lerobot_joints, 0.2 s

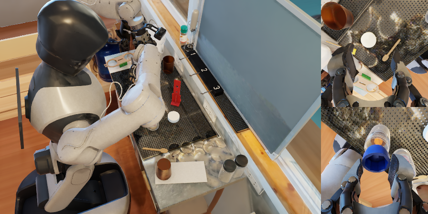R joints 47 -81 -24 -94 54 25 66, 332 46 160, -4 15 -99, 68 -72 -13, 47. L joints -58 -25 37 -106 -23 -11 -70, 425 260 212, 26 -26 -93, -70 -71 0, 60. Camera 106 -749 1082, 22 58 -78, 93 -36 0
{"right_j1.pos": 47.4, "right_j2.pos": -81.5, "right_j3.pos": -24.3, "right_j4.pos": -93.8, "right_j5.pos": 53.5, "right_j6.pos": 25.5, "right_j7.pos": 66.1, "right_grip.pos": 39, "left_j1.pos": -58.4, "left_j2.pos": -25.3, "left_j3.pos": 36.9, "left_j4.pos": -105.6, "left_j5.pos": -22.7, "left_j6.pos": -10.6, "left_j7.pos": -70.5, "left_grip.pos": 50}

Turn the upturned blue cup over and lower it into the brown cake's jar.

{"right_j1.pos": 48.2, "right_j2.pos": -84.6, "right_j3.pos": -24.9, "right_j4.pos": -92.5, "right_j5.pos": 52.7, "right_j6.pos": 26.4, "right_j7.pos": 68.0, "right_grip.pos": 1, "left_j1.pos": -58.4, "left_j2.pos": -25.2, "left_j3.pos": 36.9, "left_j4.pos": -105.6, "left_j5.pos": -22.4, "left_j6.pos": -10.6, "left_j7.pos": -70.3, "left_grip.pos": 51}
